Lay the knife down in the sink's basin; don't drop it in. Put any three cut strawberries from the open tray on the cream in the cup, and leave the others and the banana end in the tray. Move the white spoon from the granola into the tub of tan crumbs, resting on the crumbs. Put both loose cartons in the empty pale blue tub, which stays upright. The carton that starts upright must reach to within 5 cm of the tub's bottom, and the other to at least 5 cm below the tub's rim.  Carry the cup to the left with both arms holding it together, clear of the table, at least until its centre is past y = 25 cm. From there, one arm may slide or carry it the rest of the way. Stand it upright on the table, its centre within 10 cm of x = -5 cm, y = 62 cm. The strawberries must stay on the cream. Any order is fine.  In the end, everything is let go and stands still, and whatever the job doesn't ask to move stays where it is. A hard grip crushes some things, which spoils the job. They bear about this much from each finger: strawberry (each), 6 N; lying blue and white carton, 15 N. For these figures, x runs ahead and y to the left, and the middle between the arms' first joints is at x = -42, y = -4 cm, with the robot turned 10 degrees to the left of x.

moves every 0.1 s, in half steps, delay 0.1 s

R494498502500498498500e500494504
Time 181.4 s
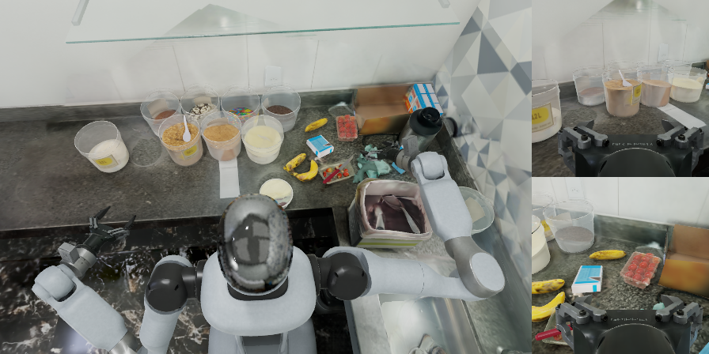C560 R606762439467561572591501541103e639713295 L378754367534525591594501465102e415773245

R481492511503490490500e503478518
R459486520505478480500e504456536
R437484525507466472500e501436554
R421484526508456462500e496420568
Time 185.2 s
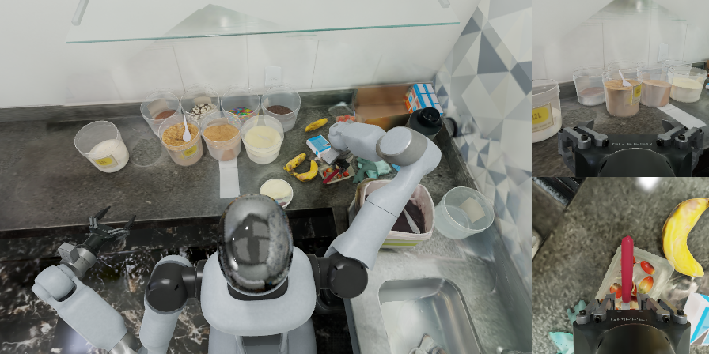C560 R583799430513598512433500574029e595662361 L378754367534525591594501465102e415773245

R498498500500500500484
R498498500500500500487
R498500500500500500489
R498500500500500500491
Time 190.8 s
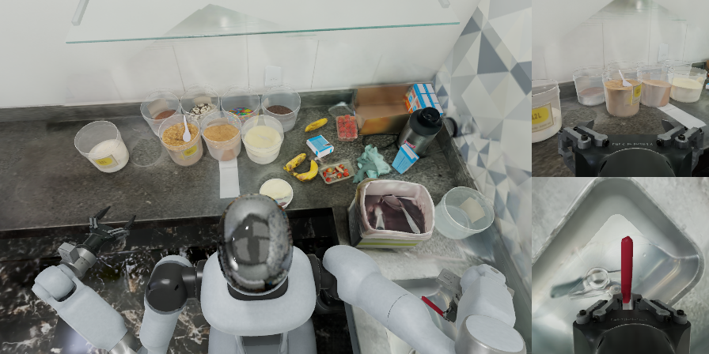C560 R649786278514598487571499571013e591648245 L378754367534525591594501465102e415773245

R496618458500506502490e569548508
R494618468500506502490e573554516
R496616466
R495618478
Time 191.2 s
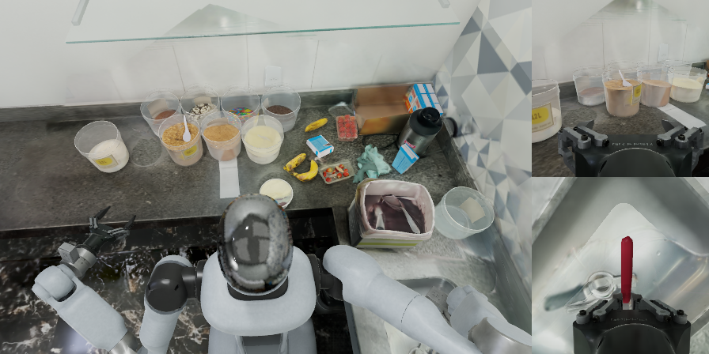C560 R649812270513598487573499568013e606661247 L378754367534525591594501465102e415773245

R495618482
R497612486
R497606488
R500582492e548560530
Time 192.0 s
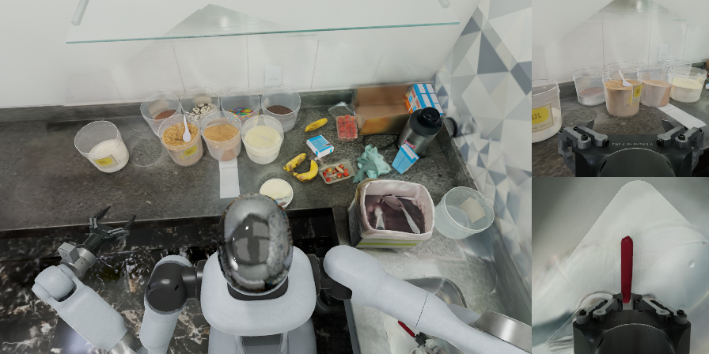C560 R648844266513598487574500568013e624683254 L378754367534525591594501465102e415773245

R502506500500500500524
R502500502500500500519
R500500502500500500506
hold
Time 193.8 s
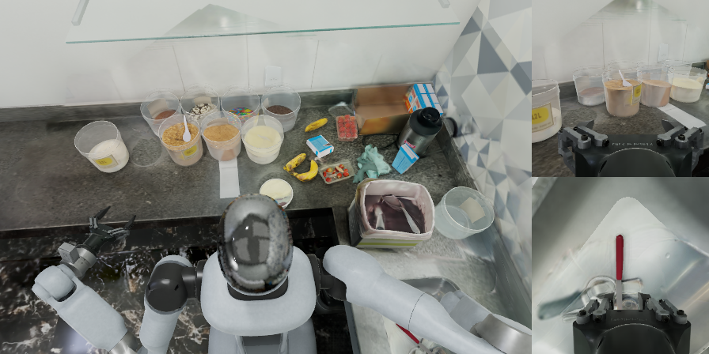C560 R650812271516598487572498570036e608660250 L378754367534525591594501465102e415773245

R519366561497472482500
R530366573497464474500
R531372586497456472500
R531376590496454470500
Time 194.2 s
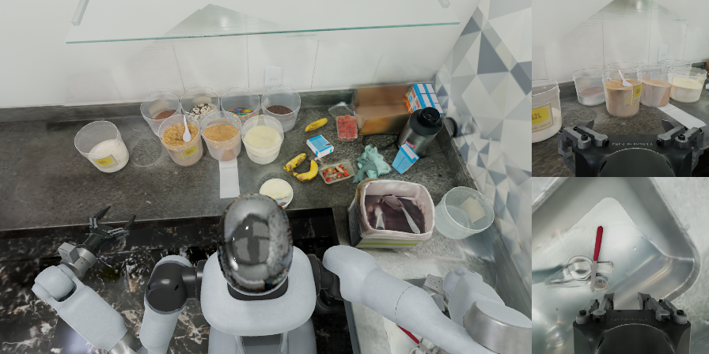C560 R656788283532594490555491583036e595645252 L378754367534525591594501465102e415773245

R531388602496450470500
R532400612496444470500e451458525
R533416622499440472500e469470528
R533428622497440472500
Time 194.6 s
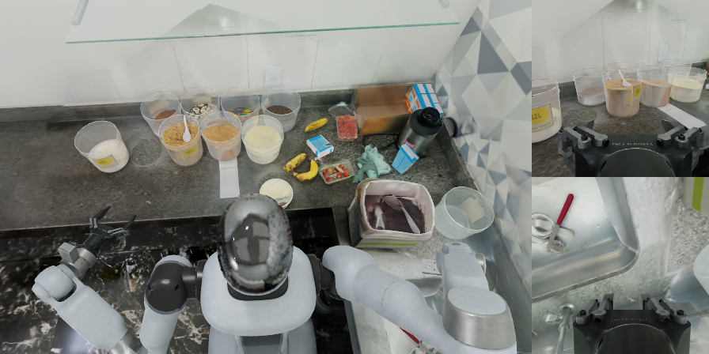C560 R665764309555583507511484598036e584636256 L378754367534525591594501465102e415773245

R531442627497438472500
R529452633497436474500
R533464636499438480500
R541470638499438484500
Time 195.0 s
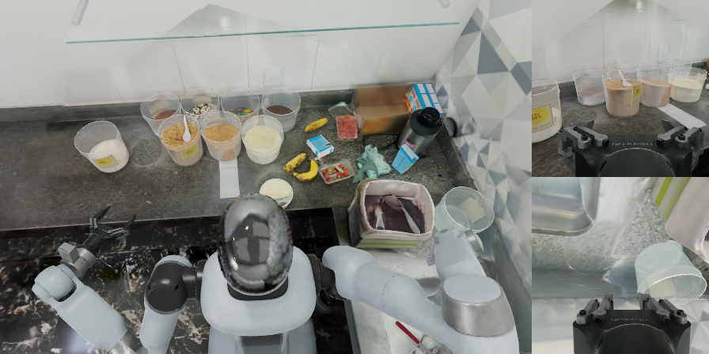C560 R672753338560573534462488592036e588635261 L378754367534525591594501465102e415773245

R549480640498442492510
R554488643498446500510
R562498645498448508516
R566508643497452512511e603548587
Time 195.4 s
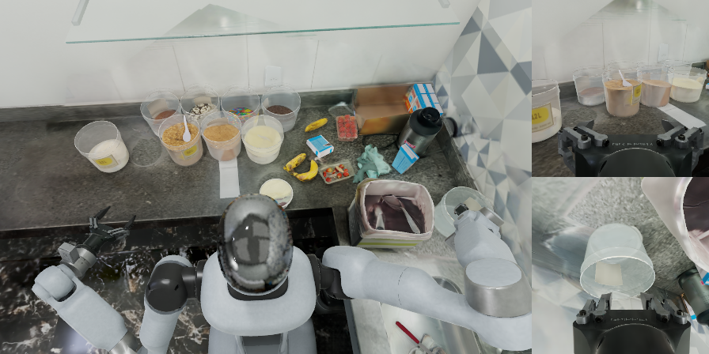C560 R679751365543573553431490571046e601640269 L378754367534525591594501465102e415773245

R556510641495448510518e597556599
R540512640492442508514
R513510631492436502509
R493508625492430496500
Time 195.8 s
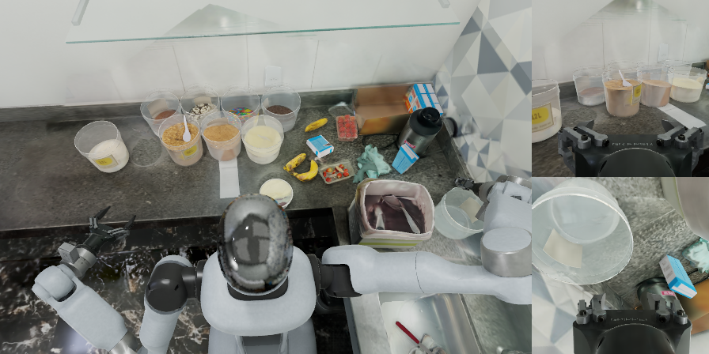C560 R684755398508579561405486530066e621654290 L378754367534525591594501465102e415773245

R470506612491428490500
R459504602493430488500e522550617
R449502593493430488500e503536624
R448508583491432484500
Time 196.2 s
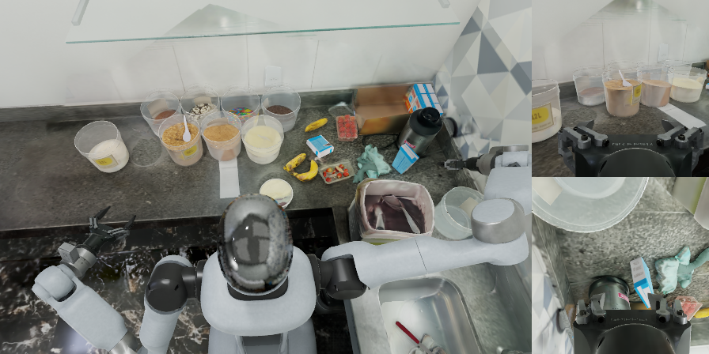C560 R672756420481583553403493476066e628666312 L378754367534525591594501465102e415773245

R456510568493444486500
R463506558493454488500
R480506537495468490500
R489504527498480492500
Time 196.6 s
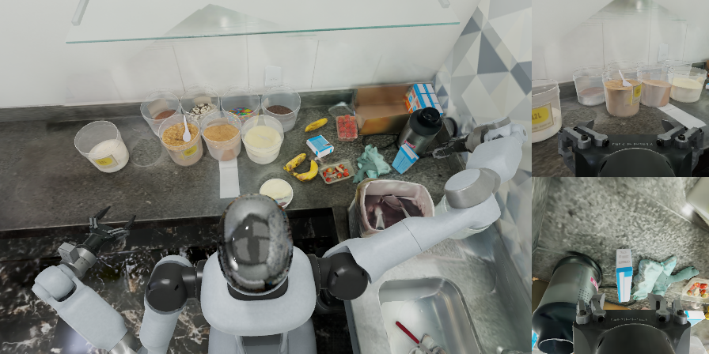C560 R663757432471586541417499444066e625671331 L378754367534525591594501465102e415773245

R497502510498492498500
R500500504
hold
hold
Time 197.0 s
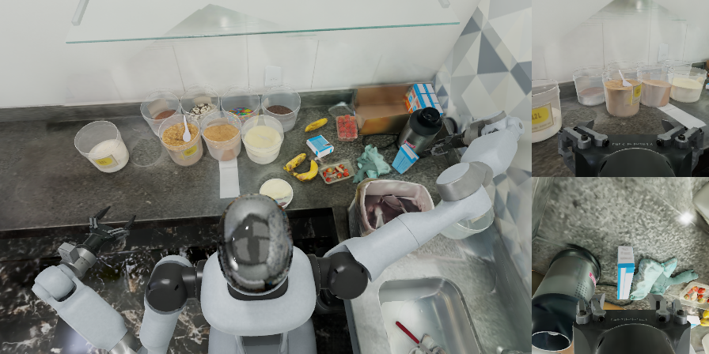C560 R662758433470587540419499441066e624673336 L378754367534525591594501465102e415773245

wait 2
R494512504
R491524511500502500500
R483548519500504500493
R475564525498506500493
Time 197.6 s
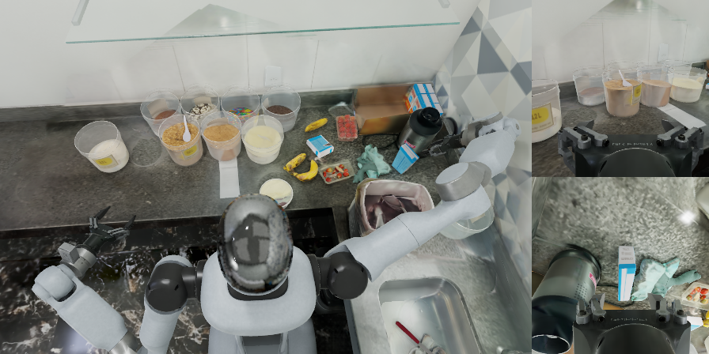C560 R662761435471587541419500442065e624674337 L378754367534525591594501465102e415773245

R471570524498506500490
R473566525498506500494
R477556519
R481546517
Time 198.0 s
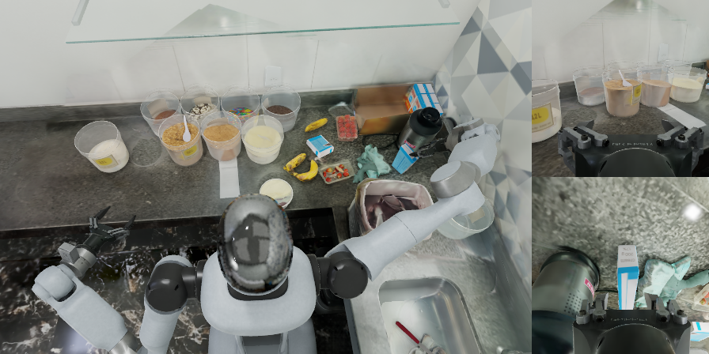C560 R657775441473587541416499446056e623678341 L378754367534525591594501465102e415773245

R489536515
R493528512
R496514506500500498493
R498504502500500498493
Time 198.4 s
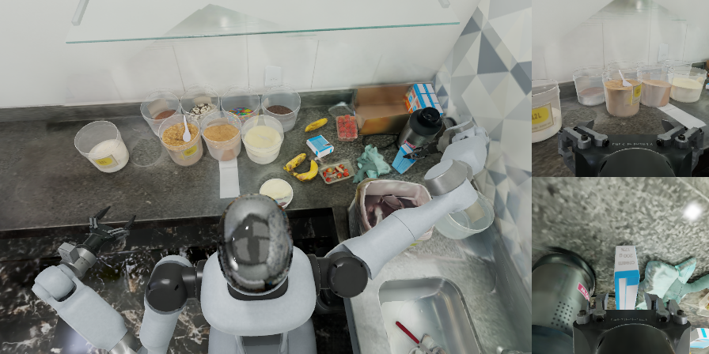C560 R655780443473587541416499446055e622680344 L378754367534525591594501465102e415773245

R500500500500500500486
R502502500500500500486
R500502500500500500486
R500500500500500500486
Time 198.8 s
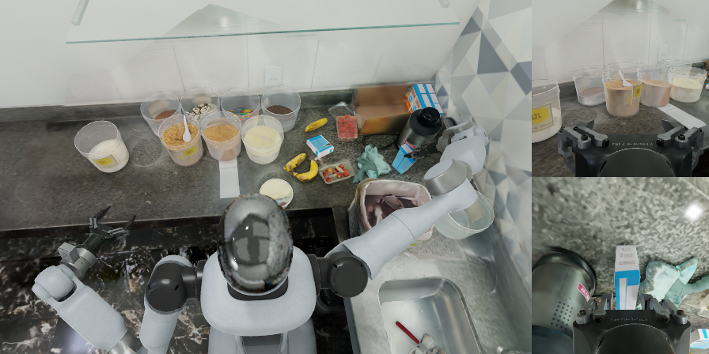C560 R655781443473587541416499446038e622680344 L378754367534525591594501465102e415773245

R500500500500500500486
R500500500500500500486
R500500500500500500486
R500500500500500500493
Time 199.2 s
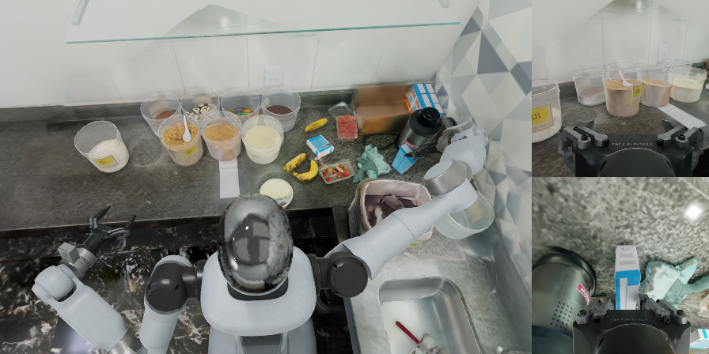C560 R655781443473587541416499446029e622680344 L378754367534525591594501465102e415773245

R500500500500500500493
R500500500500500500493
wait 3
R502480500
R502462498
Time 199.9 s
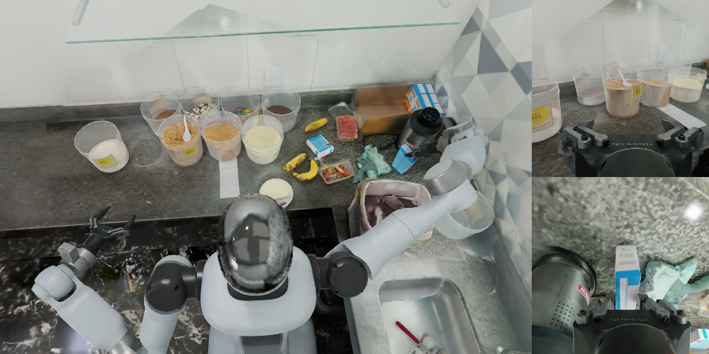C560 R655780443473587541416499446029e622680344 L378754367534525591594501465102e415773245

R504428496
R504406494500502500490
R519392481500516500490
R530394462500526500490
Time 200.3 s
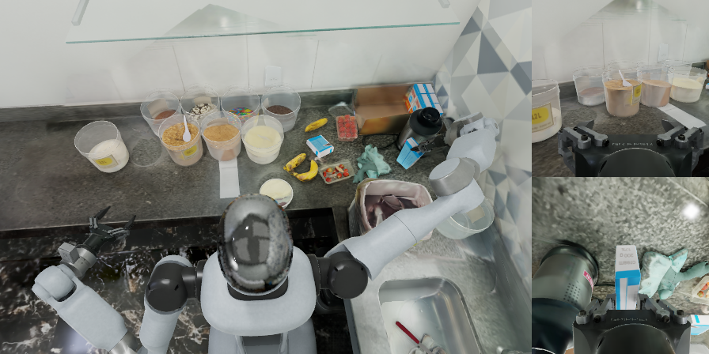C560 R656766441474587541414499448029e622673339 L378754367534525591594501465102e415773245

R545410438500542498490
R556424419498556500490
R555442401498562502490
R557450397500566500490e477430399
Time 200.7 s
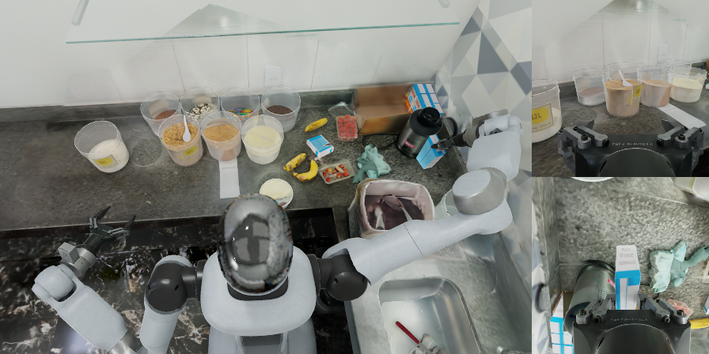C560 R669748427491588546402500482029e622659320 L378754367534525591594501465102e415773245

R548466393500562502490e462430418
R554474385498562498490
R550490383498560500490
R540496388500554500490e446444461
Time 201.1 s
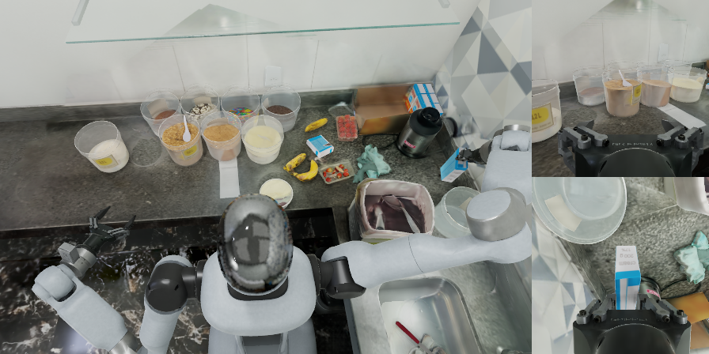C560 R683740402516588545406500535029e616646302 L378754367534525591594501465102e415773245

R535502402502546500490e437440491
R533506406498542498490
R522510433498530498490
R512504459500516498490
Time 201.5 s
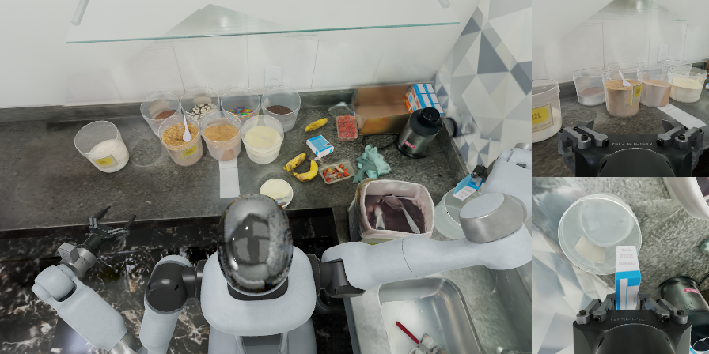C560 R689741386528587540420499559029e608638298 L378754367534525591594501465102e415773245

R505500482500508500490e479482519
R502500492e481486523
R502500496
hold
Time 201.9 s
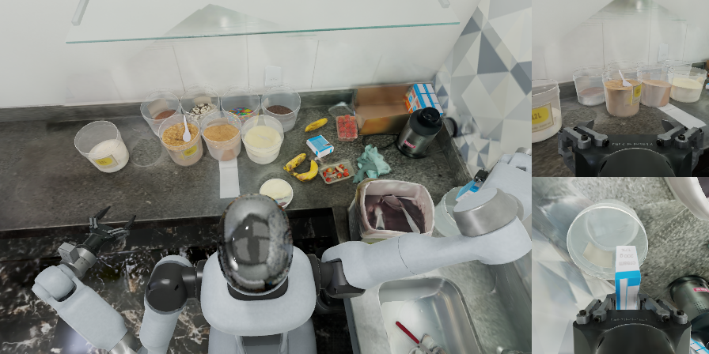C560 R690741382531587538423499564029e605636299 L378754367534525591594501465102e415773245

hold
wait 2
R494512498
R488526497
R488556497
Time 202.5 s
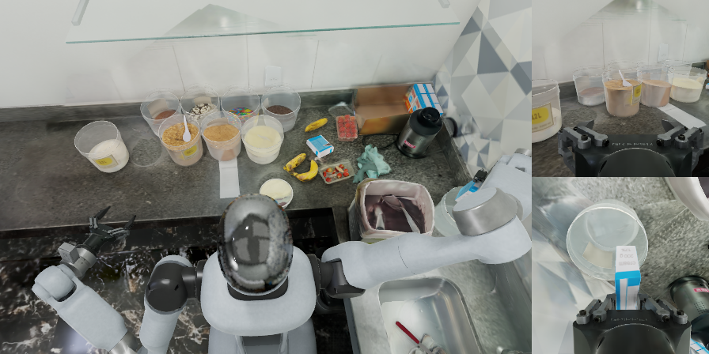C560 R690742383531587538423499564029e605636300 L378754367534525591594501465102e415773245

R492578498e515514527
R490596497e524522535
R494598496
R494598498
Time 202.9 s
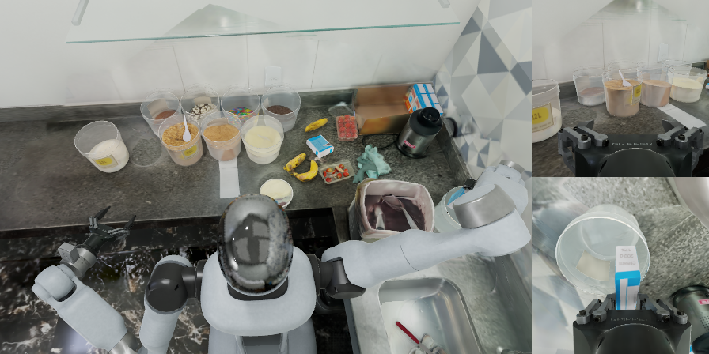C560 R689760383532587539423500564029e609640304 L378754367534525591594501465102e415773245

R492596500
R492576500
R494560498
R498540502
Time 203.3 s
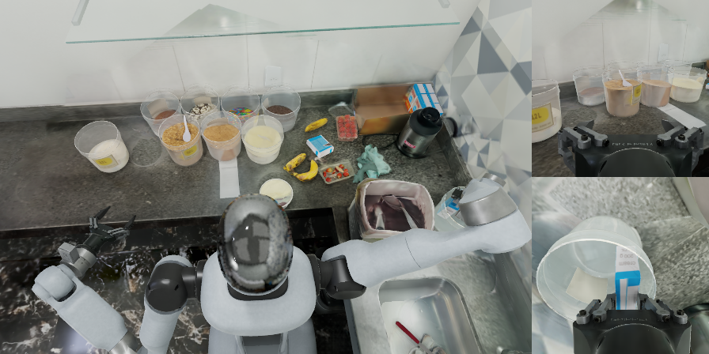C560 R688774383531587538423499564029e615646307 L378754367534525591594501465102e415773245

R498532500
R500514502500498500514
R502504500500498500513
R502500502500500500510
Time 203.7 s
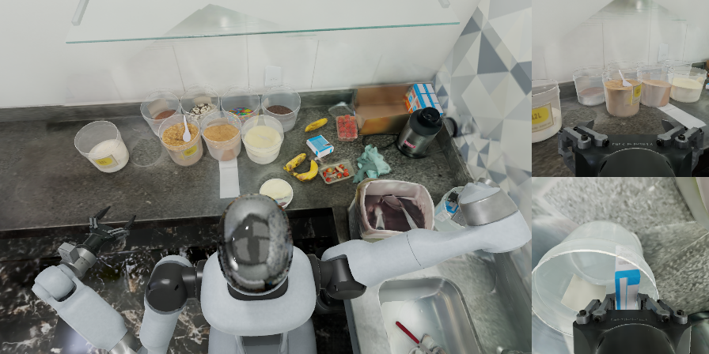C560 R687779383530587538423499563035e618649308 L378754367534525591594501465102e415773245

hold
hold
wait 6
R500480500
R500462500
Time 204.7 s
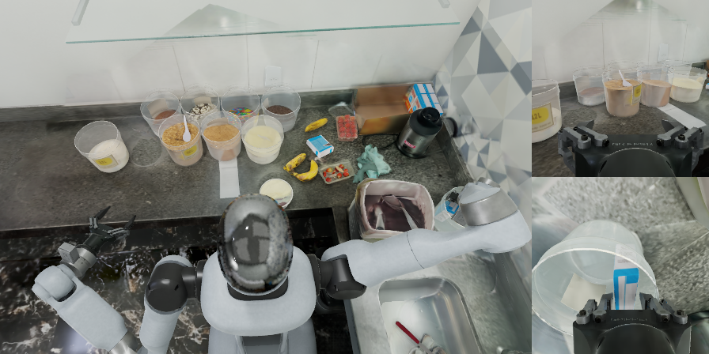C560 R687779382530588538423499564041e617647307 L378754367534525591594501465102e415773245

R500428506502502500500
R496408508502504500500
R492418534502528506500
R485444559505550512500
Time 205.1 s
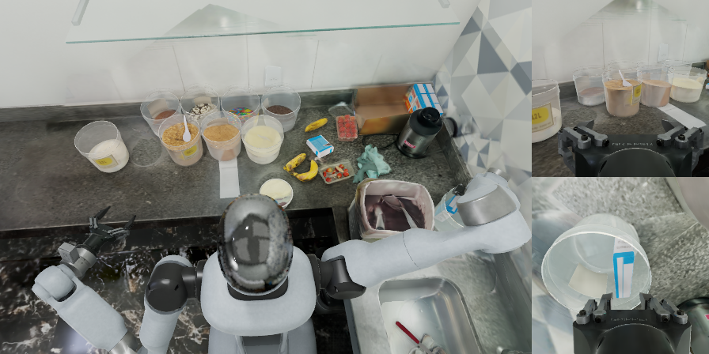C560 R687764384532588535431497572041e612642309 L378754367534525591594501465102e415773245

R478474575505556514500
R480492575503560516500
R468500576501560518500
R462496580503562516500
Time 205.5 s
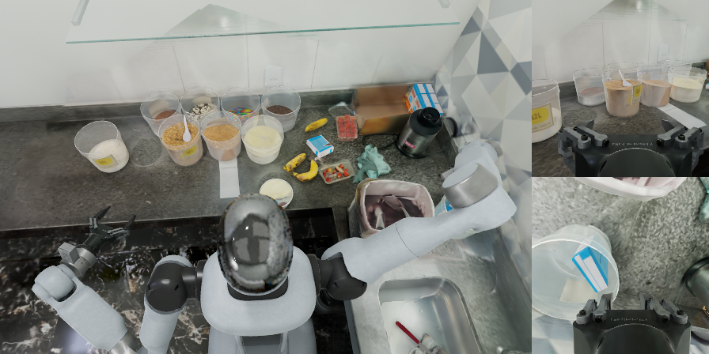C560 R682761396533591524466489593041e609642319 L378754367534525591594501465102e415773245

R432496582503558518512
R406498579503554522512
R388498576503548524519
R382498572503546524513
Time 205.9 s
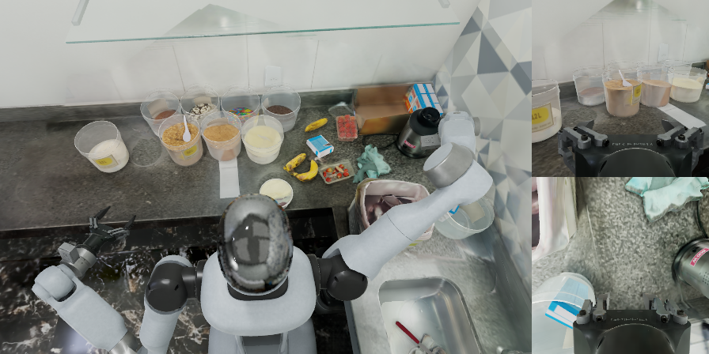C560 R661762412524597511516485598055e605647336 L378754367534525591594501465102e415773245

R378500571503546524518
R378500571501546524513
R377500569501544524518
R378500571503544524513
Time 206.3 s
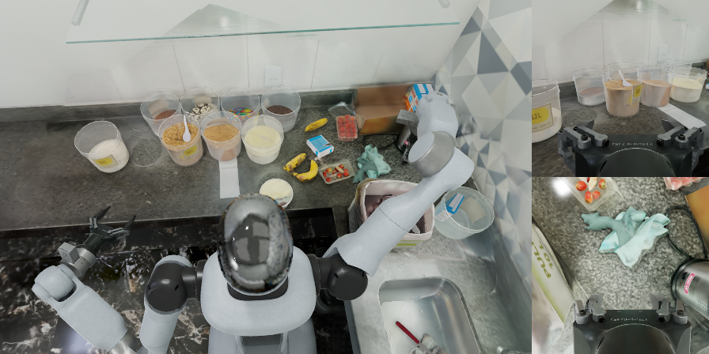C560 R635762426508599507552490585076e601650345 L378754367534525591594501465102e415773245

R377502565507542524516
R377502561509540522511
R377504551511536521515
R374508545513532521510
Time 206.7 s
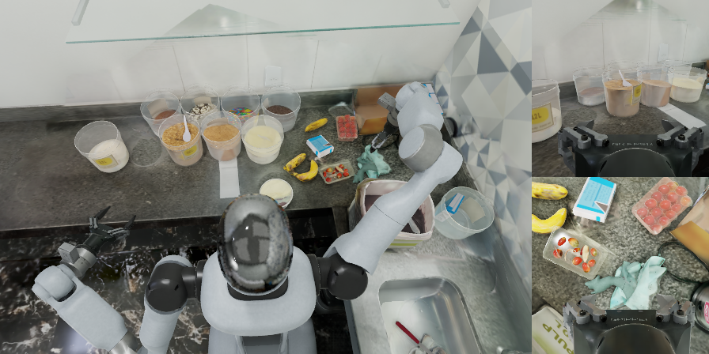C560 R612763438495599512575496566093e598651349 L378754367534525591594501465102e415773245

R374510535515528519506e482480495
R373510531519526519500e476474493
R393512520519520513500
R404514509517514511500
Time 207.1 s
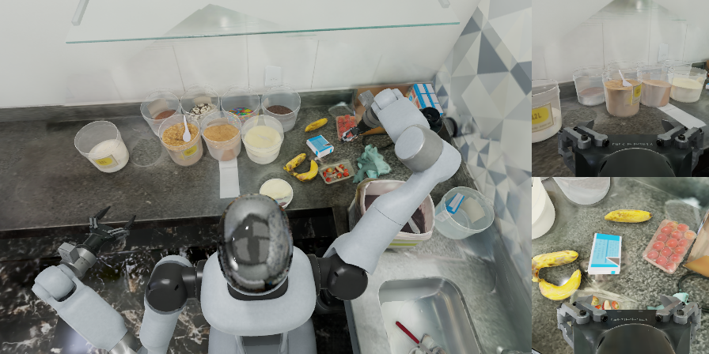C560 R584764448485594530589500546100e595648348 L378754367534525591594501465102e415773245

R428510504512508507500e474478497
R452506499508504506500e462476504
R486504497
R500504496
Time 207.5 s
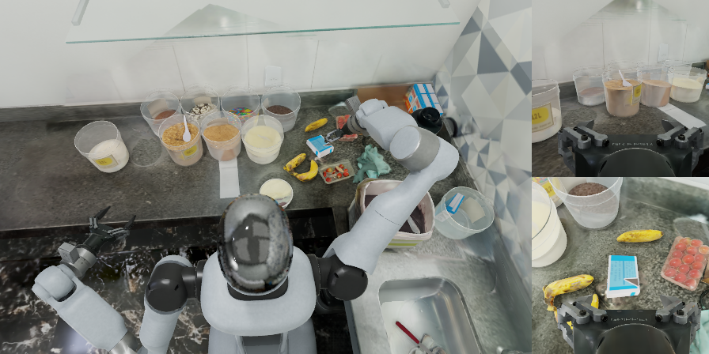C560 R573766450481591538591501542100e593645347 L378754367534525591594501465102e415773245

hold
hold
R500516504
R498530506504502500500
R493556510506502504495
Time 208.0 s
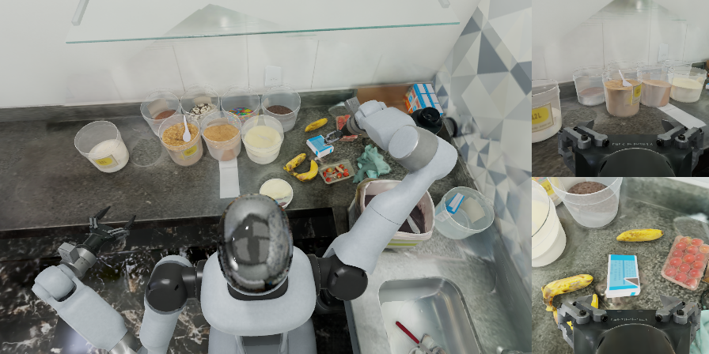C560 R573767451482590539591500542100e592646348 L378754367534525591594501465102e415773245

R489576513508500506495e504534536
R489590513508500506494e504544542
R491592511506502504500
R489586513506502504500
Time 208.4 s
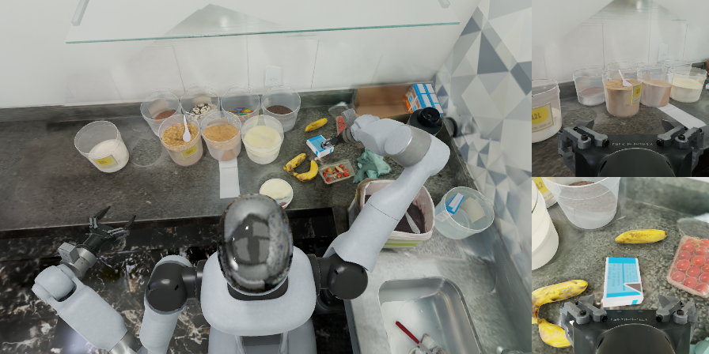C560 R571782455479587545591500541095e593653355 L378754367534525591594501465102e415773245

R489578515506502504500
R491562517
R493552516
R493538518
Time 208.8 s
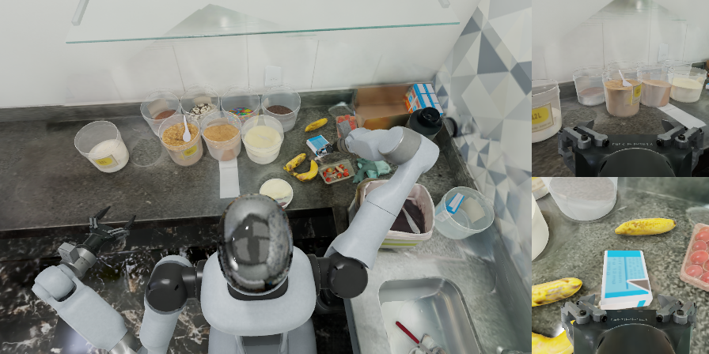C560 R568797458478585549592501540094e594663362 L378754367534525591594501465102e415773245

R493530514
R496516508502500500495
R498504504502500500495
R500500500500500500493
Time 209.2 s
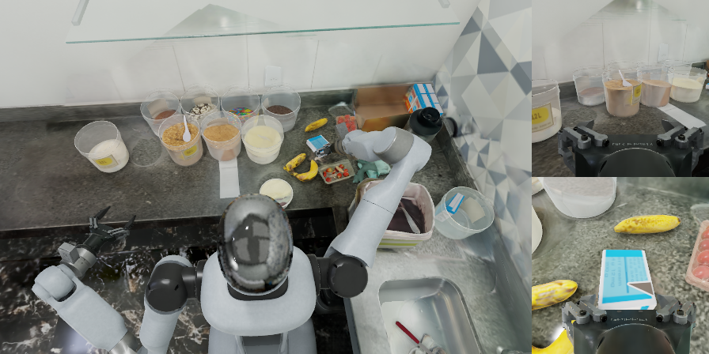C560 R568801460478584549592501540092e593667365 L378754367534525591594501465102e415773245

R500502498500500500493
R500502498500500500493
R500502498498500500493
R500500500498498500493
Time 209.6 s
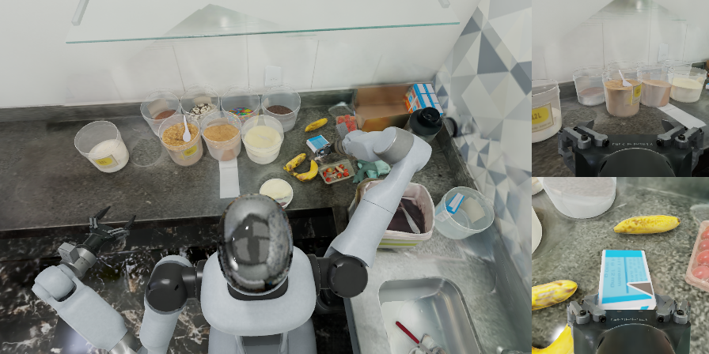C560 R568801460478584549592501540083e593667365 L378754367534525591594501465102e415773245

R500500502500498500493
R500500500500500500493
R500500500500500500493
R500500498500500500495
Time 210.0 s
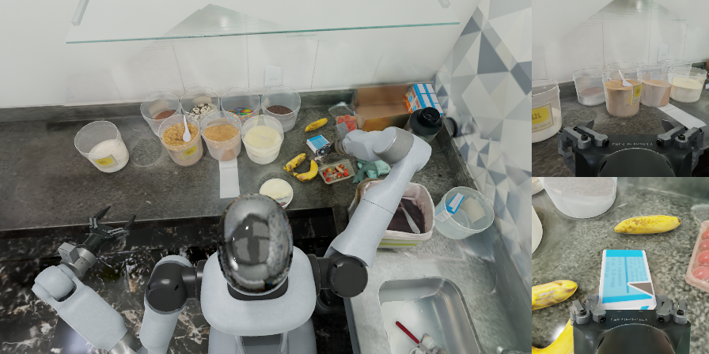C560 R568801460478584549591501541078e593667366 L378754367534525591594501465102e415773245

R500500498500500500495
R500500498500500500506
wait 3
R500482500
R500464500
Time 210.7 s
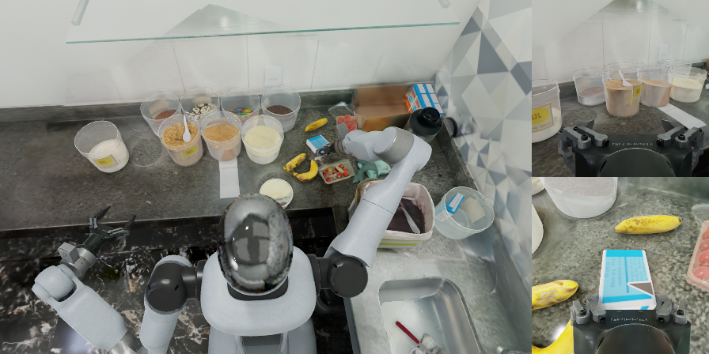C560 R567800460478584549591501541078e593666365 L378754367534525591594501465102e415773245

R500430502
R498410498
R496398500
R496400498
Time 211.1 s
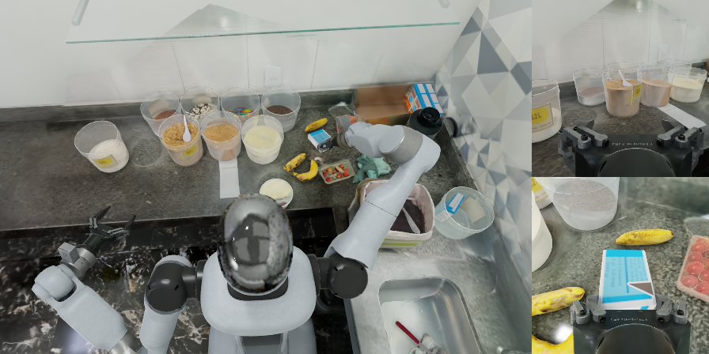C560 R567784459478585549591501540078e593657358 L378754367534525591594501465102e415773245

R504400496
R512398493500498498500
R551418479494496492500
R586438465489494489500
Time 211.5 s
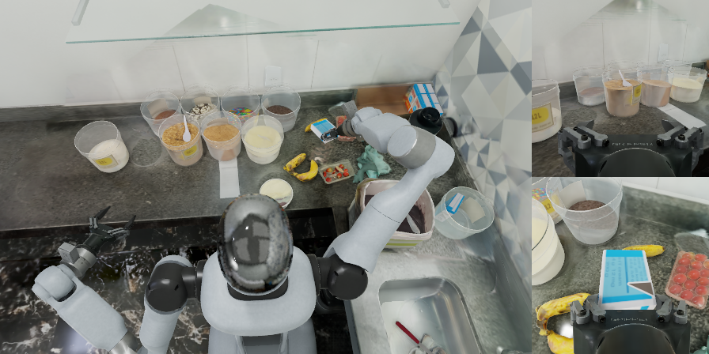C560 R571766456478586545590500543078e594648349 L378754367534525591594501465102e415773245

R618462460489494487500
R626474457487492487500
R630482453485492487500
R630480455487494487500
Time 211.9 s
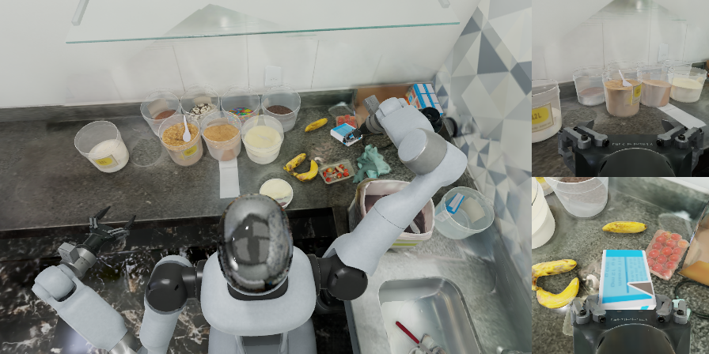C560 R592762446483592536587497549078e596645343 L378754367534525591594501465102e415773245

R630482453487494487500
R628482453487492487500e498502504
R626482451483490485500e497506510
R627484445481488481500
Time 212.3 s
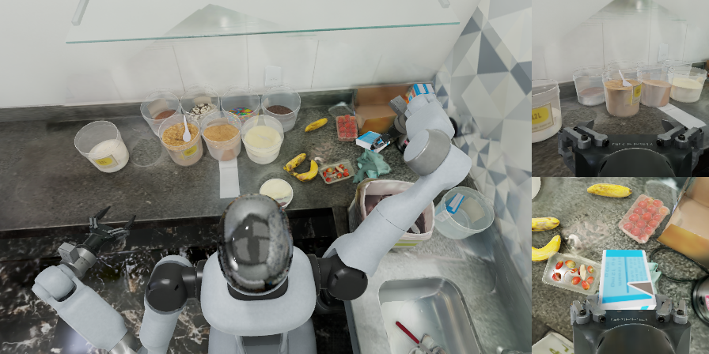C560 R621759433492597522582495556078e597645343 L378754367534525591594501465102e415773245

R623484445481486481500
R623484437477484481500
R619484434473482479500
R619484434473482477500
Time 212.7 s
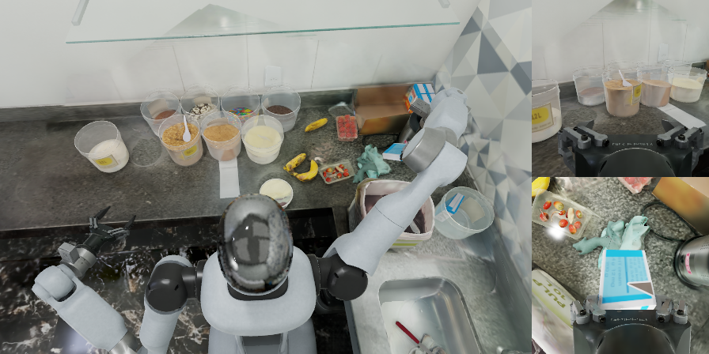C560 R646756419503600504573495568078e598649346 L378754367534525591594501465102e415773245

R612484430473482479500
R606484426471484480500
R598486423473490481500
R590486421477496483500
